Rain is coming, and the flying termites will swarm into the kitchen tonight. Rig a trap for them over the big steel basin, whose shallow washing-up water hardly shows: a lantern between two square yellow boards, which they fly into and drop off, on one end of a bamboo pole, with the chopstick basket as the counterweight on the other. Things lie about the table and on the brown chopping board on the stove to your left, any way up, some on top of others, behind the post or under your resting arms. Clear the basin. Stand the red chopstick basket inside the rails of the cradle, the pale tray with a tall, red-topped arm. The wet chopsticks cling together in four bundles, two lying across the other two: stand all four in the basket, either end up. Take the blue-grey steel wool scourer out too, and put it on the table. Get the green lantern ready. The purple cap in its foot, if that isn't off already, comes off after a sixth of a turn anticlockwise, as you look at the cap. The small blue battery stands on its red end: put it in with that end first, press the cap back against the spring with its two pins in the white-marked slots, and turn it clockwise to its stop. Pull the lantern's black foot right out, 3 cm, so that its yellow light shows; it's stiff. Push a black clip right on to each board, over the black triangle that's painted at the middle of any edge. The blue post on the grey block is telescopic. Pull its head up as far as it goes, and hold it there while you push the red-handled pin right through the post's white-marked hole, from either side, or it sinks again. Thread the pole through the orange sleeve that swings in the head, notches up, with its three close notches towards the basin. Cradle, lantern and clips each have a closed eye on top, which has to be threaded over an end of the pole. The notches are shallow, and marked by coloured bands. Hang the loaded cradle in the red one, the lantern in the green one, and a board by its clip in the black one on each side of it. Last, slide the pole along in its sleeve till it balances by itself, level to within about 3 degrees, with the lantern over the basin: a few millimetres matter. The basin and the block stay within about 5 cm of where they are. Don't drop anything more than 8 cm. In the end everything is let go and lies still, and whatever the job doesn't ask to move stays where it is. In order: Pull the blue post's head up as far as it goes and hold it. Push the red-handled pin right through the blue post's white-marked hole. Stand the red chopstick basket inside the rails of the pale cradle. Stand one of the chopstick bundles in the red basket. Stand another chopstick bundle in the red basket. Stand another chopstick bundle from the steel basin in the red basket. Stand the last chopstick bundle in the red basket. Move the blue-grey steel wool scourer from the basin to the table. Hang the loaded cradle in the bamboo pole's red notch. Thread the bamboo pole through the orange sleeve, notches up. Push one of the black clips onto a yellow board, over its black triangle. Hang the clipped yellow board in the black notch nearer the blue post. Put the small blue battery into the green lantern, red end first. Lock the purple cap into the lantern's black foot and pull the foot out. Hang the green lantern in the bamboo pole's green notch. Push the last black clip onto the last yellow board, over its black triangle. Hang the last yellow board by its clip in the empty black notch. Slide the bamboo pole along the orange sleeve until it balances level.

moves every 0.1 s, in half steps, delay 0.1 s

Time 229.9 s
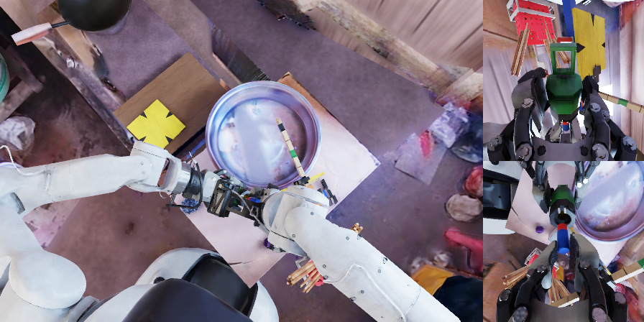C577 R509716277476594524533485593015e580649207 L503736283585548480531485594043e373694276

R496510505
R496506500
hold
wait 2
R500506500504500500490
R500510500506502499490
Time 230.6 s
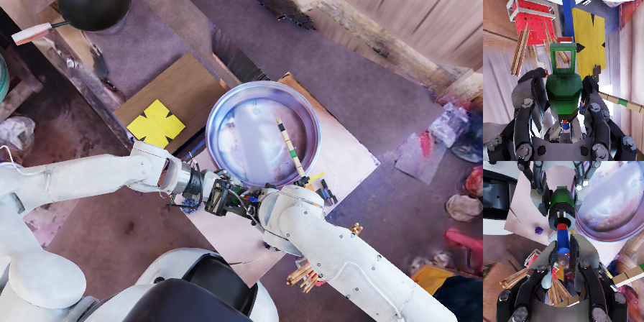C577 R509717278477594526534483592015e580650208 L503736283585548480531485594043e373694276

R501514497504502500490
R497514499504502500490
R497514499
R496512500
R495510503
